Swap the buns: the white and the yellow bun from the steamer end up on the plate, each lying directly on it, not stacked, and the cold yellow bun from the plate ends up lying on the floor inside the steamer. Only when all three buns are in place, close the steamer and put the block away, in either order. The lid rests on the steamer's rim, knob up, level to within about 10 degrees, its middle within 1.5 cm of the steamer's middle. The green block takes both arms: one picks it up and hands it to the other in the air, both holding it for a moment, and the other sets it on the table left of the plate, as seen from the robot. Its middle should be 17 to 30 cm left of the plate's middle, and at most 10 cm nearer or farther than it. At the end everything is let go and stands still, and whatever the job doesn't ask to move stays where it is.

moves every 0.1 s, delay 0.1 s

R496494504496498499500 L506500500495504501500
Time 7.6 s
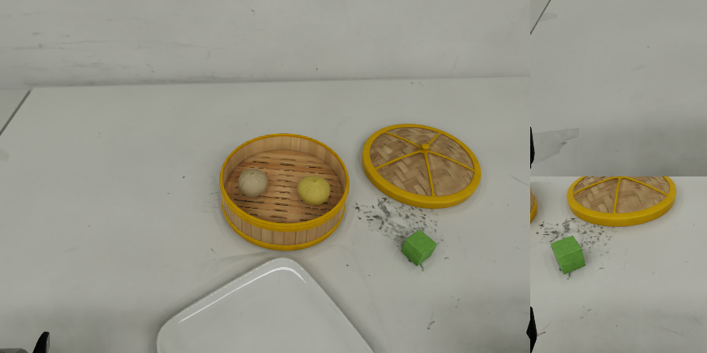C546 R584600295494539592600502505100 L422605288482543588598519510100

R493488508491495497500 L512501501489508502500
R484476523486491495494 L526499503482517503494
R478465537484487494494 L537496505479524503494
R470467550484484494492 L546494506478529503493
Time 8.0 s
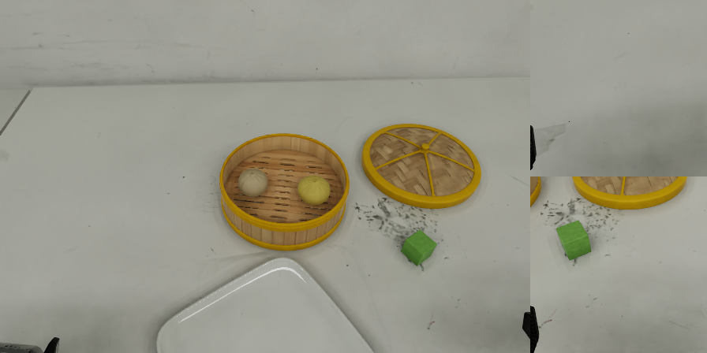C546 R581598298491553584599500511097 L426605288491554584597523496097

R466473556485483494495 L550494507479532503500
R461484558487483494494 L554494506481534503495
R458491557488483494500 L557494504483536502500
R455499553488483494495 L560494502485538501494
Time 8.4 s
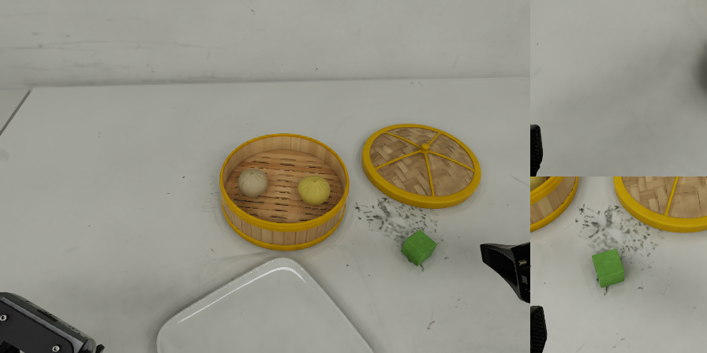C546 R570590316481568571596498528088 L442603290515573567587522456090

R453503550489483493500 L561494499487538501495
R450509546490484493495 L562495495488538501494
R448510544491484493500 L562496492488538501500
R446512541492485492494 L563499487488538502494
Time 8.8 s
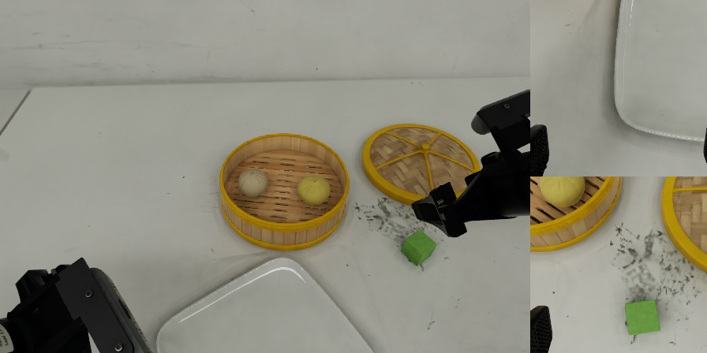C546 R553593333474579556589496546083 L461601291537582544560515421083

R446513539493486491500 L563501483489538503500
R446514537494487489494 L562505478489538504494
R447514536495489488500 L560508474489538505500
R455511532497493489500 L552510474490533505495
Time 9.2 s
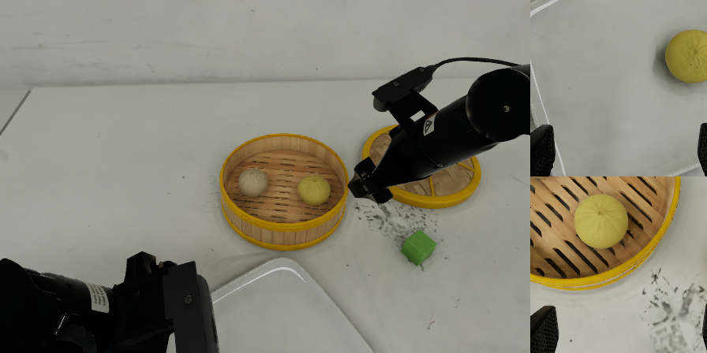C546 R535598347474585545580492560076 L481602286545588515520506402076

R464507527499496490500 L545512475491529505500
R476503520500498492500 L531509481494521504500
R484501515501499493500 L522507485495514503500
R492500508501500496500 L512504491497507502500
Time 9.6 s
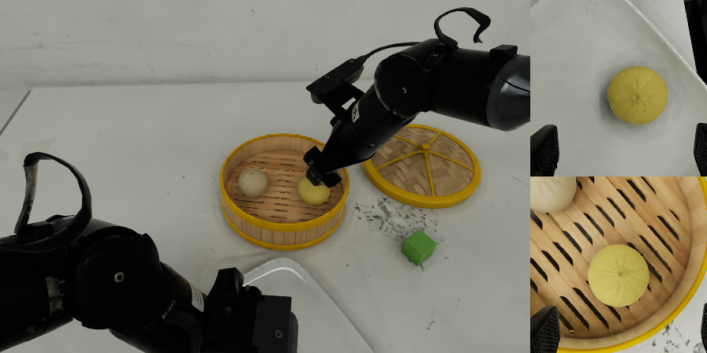C546 R523601356481588543575485564075 L494606281541591494490498401072

R497499503 L507502494497504501500
L504500497
R499498501 L503500497
L503500497
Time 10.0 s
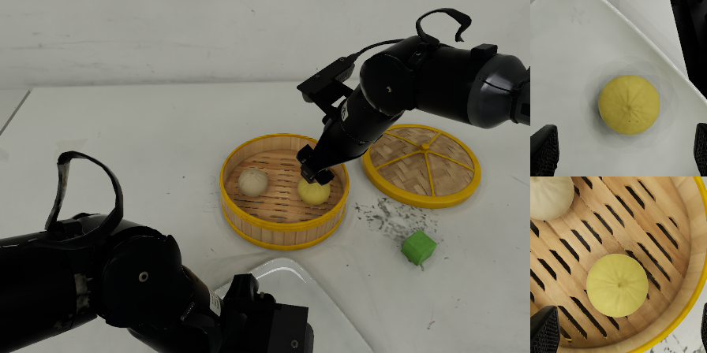C546 R522601357483589543575484564075 L496607280539592491486497401072

R499498501 L503500498
L502500498
L502499498
hold
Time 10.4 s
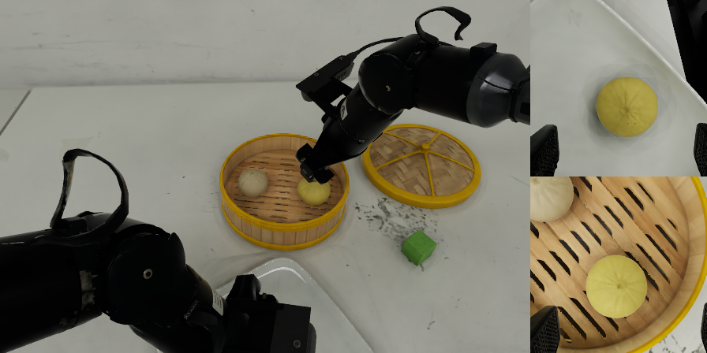C546 R521601357483589543575483564075 L496607279539591490485496401072

hold
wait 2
R499512502 L502512500
R497523505 L505523499
R494539509 L508539498
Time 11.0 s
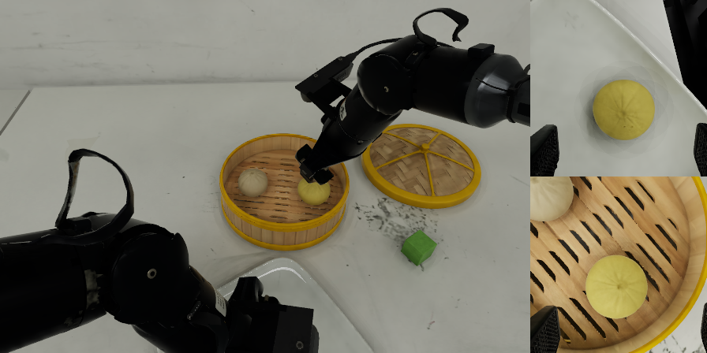C546 R521602358483589543575483564075 L497608278539591489484495401072

R493550511 L509551498
R494544509 L507546498
R496534507 L505536500
R497522506 L503525500
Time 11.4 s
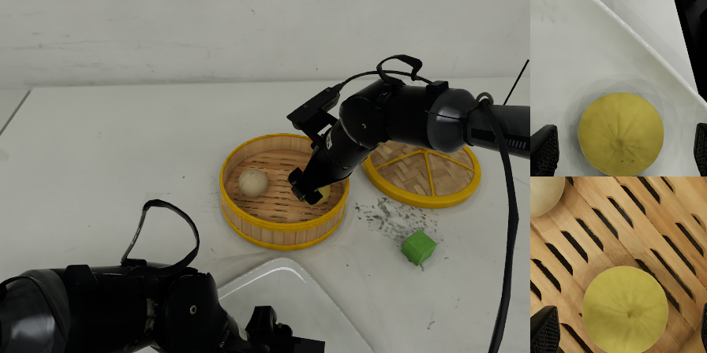C546 R519616360484589542575483564075 L500622277539591488484493402072

R498517505 L502520500
R499511503 L499513500
R500507502 L497508500
R501504501 L496505500
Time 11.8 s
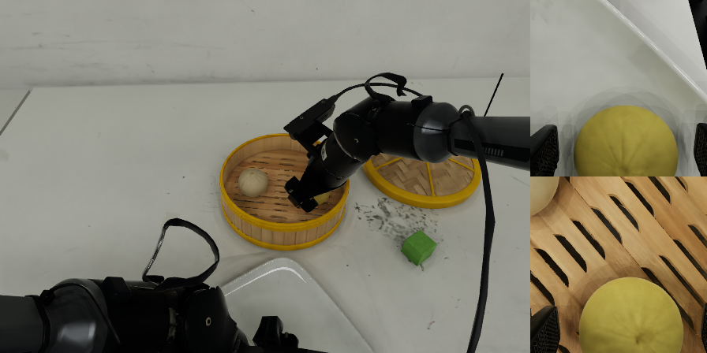C546 R518621361484589543575483564075 L502627277540591488484494401072

R501502501 L496504499
R501502500 L496504499
R501502500 L495504499
R501502500 L496503500
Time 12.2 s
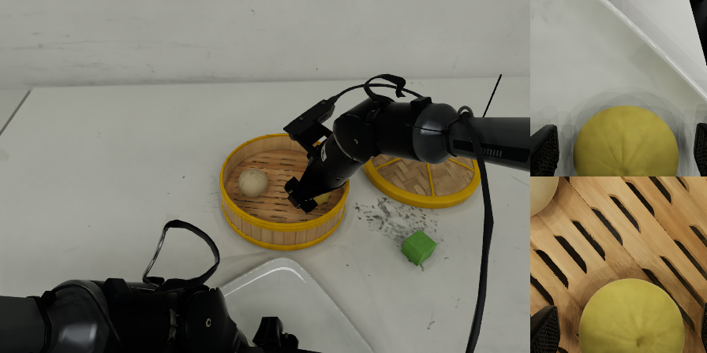C546 R518621361483589543575483564075 L502628277540591489484495401072

L498502500
hold
hold
hold
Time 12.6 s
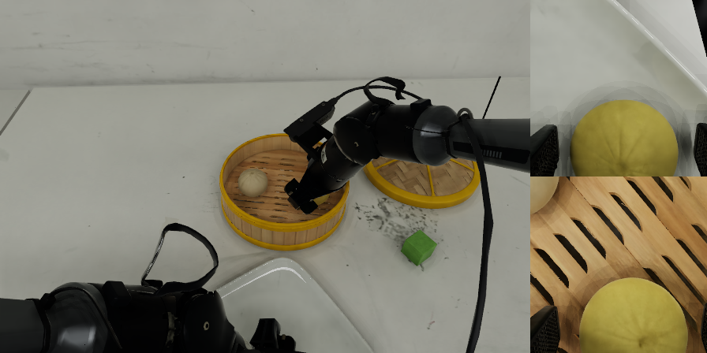C546 R518622361483589543575483564075 L501628277539591489484495401072

hold
R500499500500500500470 L500500500500500500472
R500499500500500500470 L500499500500500500472
R500499500500500500484 L500500500500500500484
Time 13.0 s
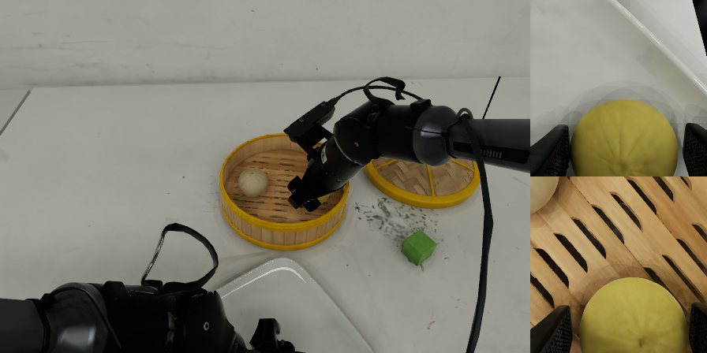C546 R518622361483589543575483564055 L501628277539591489485495401054

hold
hold
hold
R500489500500500500495 L500484500500500500495
R500478499500500500495 L499470500500500500506
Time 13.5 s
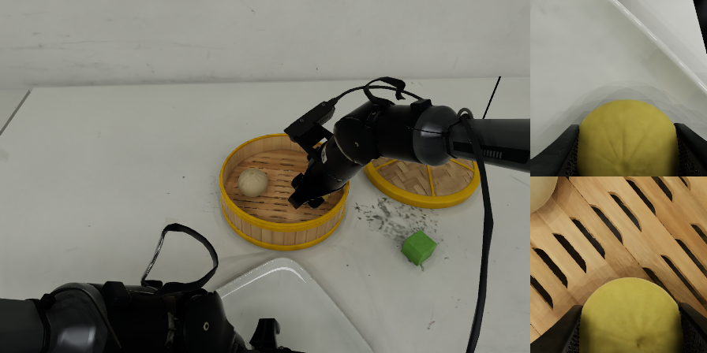C546 R518622361483589543575483564046 L501628277539591489485495401046

R504460495500501500492 L493453512500489500500
R507443492500502501495 L486443525500480499500
R519448477499506504495 L478455538500469499500
R530460464498509505506 L472470545500463499500
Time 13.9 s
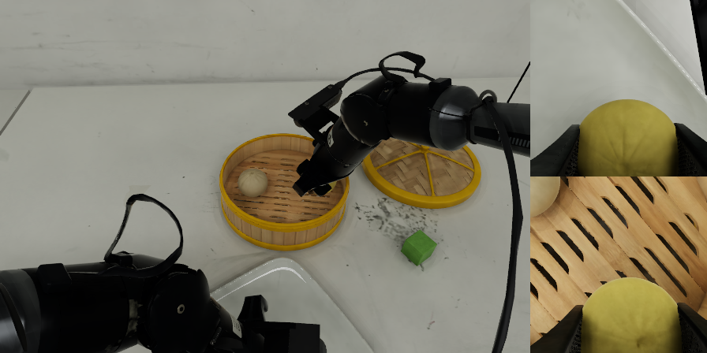C546 R521611359485589543575482563044 L498616280540591494497494400046

R539480452496512506500 L470481548500459499500
R544494449495514505500 L469483550501458499500
R540499447496513506500 L470483553502458499500
R533499446497512507500 L471482557504458499500
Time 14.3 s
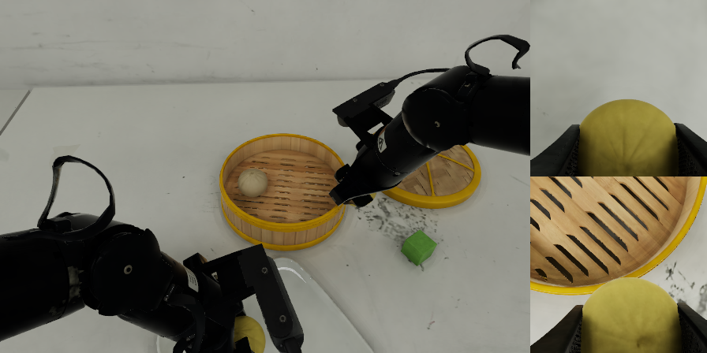C546 R533604343486590541583488555044 L487611292537592508540492409046

R514501443498508507500 L475480567504458498500
R498504440498504506500 L478480575504458498500
R475506444499498505500 L494482583504469498500
R462508449500493503500 L507484587504479499500
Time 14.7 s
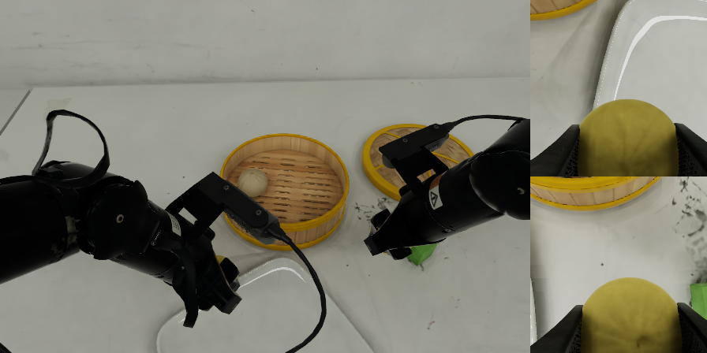C546 R539605323484591539588495547044 L480607311529592525576494435046

R451508457501490502500 L528488582503498500500
R447509461501488502500 L541491574502511500500
R445514463501488501500 L551493567502523500500
R445520464501488501500 L557494562502529499500
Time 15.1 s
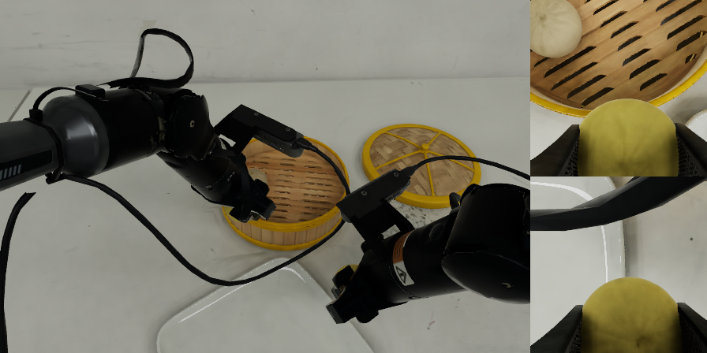C546 R526608309479591537583497555044 L487606334527592529580495440046

R456529474501491501500 L554509554502528499500
R467536483501493502500 L547525546501525499500
R480533492501496502500 L528534528501516500500
R491529496 L514535514501508500500
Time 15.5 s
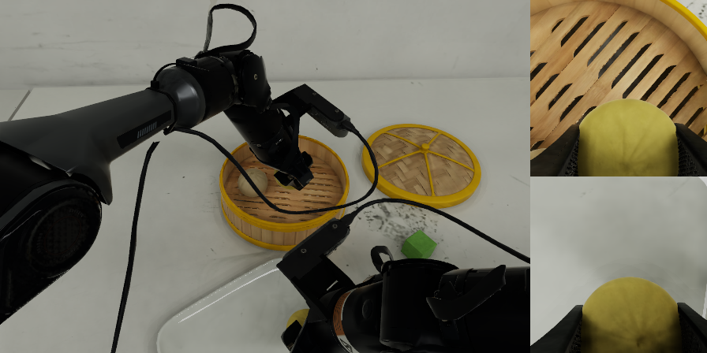C546 R510618300475590535576496565044 L506613355535592518556495417046

R496522498 L504524507501503499500
R498518499 L503513508503500498500
R498512499 L502504506503499498500
R499507499 L501499505502499498500
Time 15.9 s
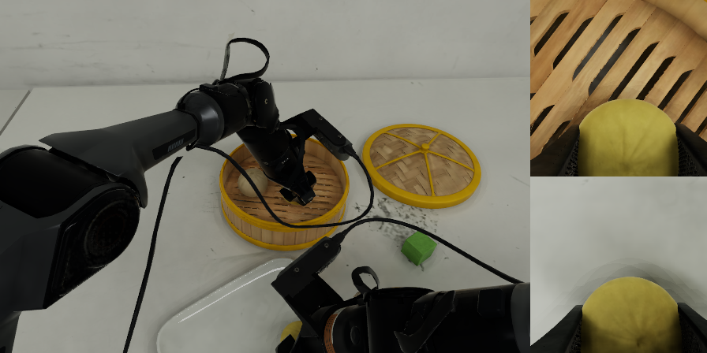C546 R509625299474590535576497565044 L508623357535592515552494415046

R499504499 L500496505
R500503499 L500495505
R500503499 L500495505
R500503498 L500495504
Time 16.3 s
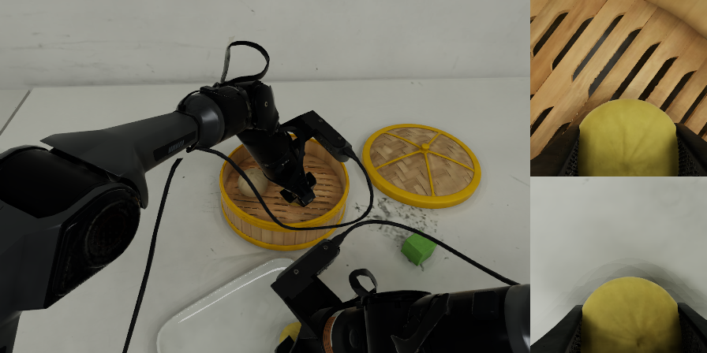C546 R509626299473590535576497565044 L508624357536592515552494415046

R500502499 L501496504
L501496503
L500497503
L500497502
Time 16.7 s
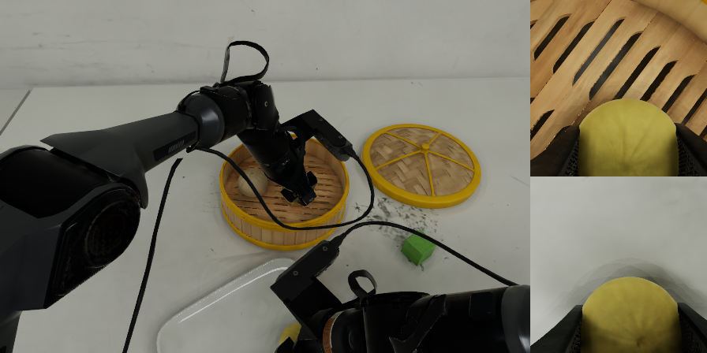C546 R509626299474590535575497566044 L509624357536592516552494415046

L500497502
L500497502
L500498501
L500498501
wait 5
R500500500500500500527 L499500500500500500525
R500500500500500500527 L500500500500500500525
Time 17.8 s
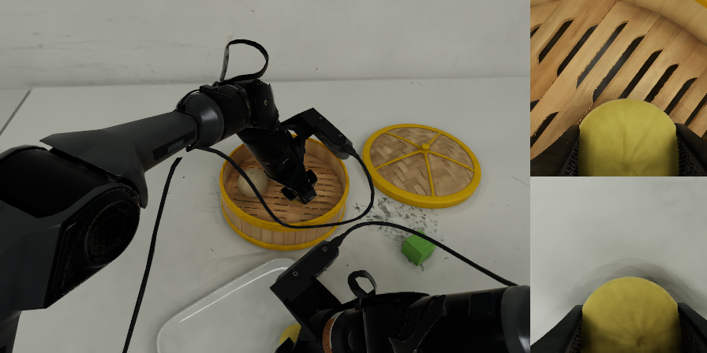C546 R509626299474590535575497566050 L509623358537592517552495415050

R500500500500500500515 L499500500500500500515
hold
hold
hold
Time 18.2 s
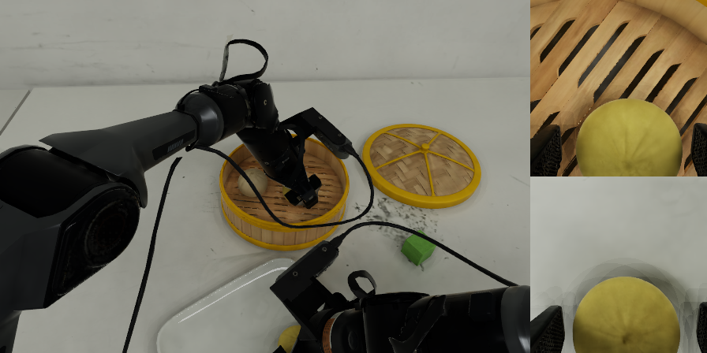C546 R509626299474590535575497566070 L509623358537592517552495415069

R502486497 L497486498
R505473495 L495473496
R516454499499501499500 L478457495502500502500
R526441504498503498500 L463447495505500503500
R542455521497504497500 L447457498507500506500
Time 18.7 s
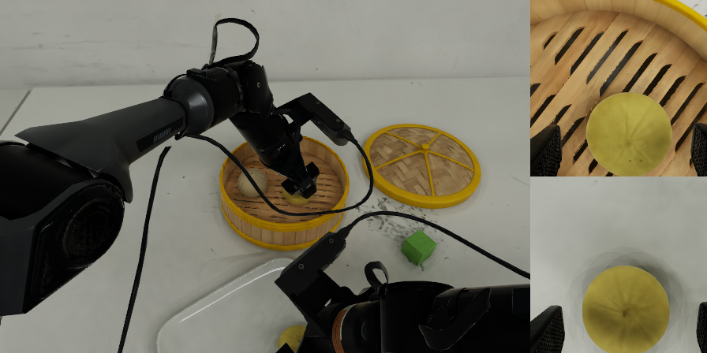C546 R511618298473590534574497567070 L506613358538591519552496415069

R556475538495506496500 L439474499508500508500
R564492548495506495493 L450492498506501508500
R565498549495505495493 L463500499504501506500
R565499549495504496493 L481502499502501504500
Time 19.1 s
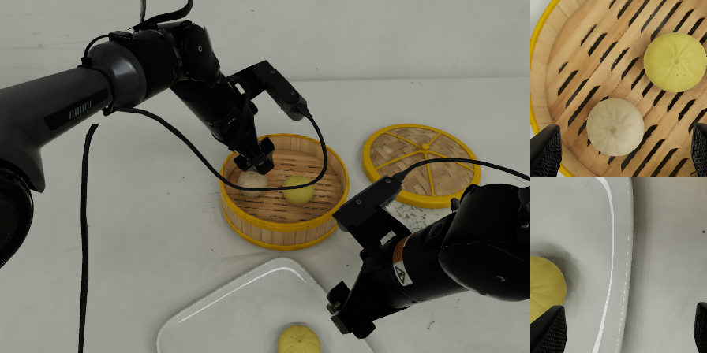C546 R529610310480593532579496561066 L489602359533590527553506415069

R564498550495504496500 L491503499
R559498548495504497500 L496503498
R555500544494504497500 L497504498
R542500533495503498500 L498504497
